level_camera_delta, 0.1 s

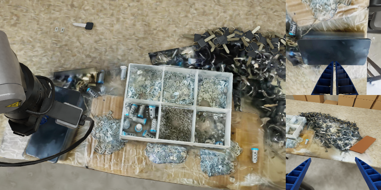R 476 688 -68, -4 59 81, 100 -3 7, 102. L -186 831 174, 6 100 -5, -25 -3 -97, 4. Camera 875, 5 96 27, 100 -5 0

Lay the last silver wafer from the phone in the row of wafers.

L500499509501496500496
